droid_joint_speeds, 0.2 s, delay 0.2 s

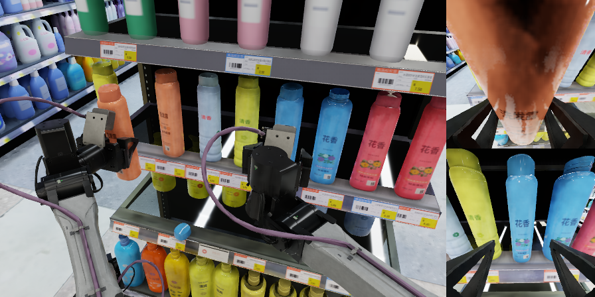R joints 56 46 45 1 57 -1, 255 -100 389, 100 0 1, 0 -100 0, 84. L joints 47 27 51 -36 49 7, 206 263 374, 99 -5 -14, -4 -100 4, 59. Camera -325 -160 765, 80 26 -55, 31 -95 0

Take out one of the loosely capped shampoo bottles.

[-0.01, 0.00, 0.00, 0.00, 0.00, 0.00, 0.05, -0.65, 0.37, 0.03, 0.48, -0.84, -0.14, 0.79]
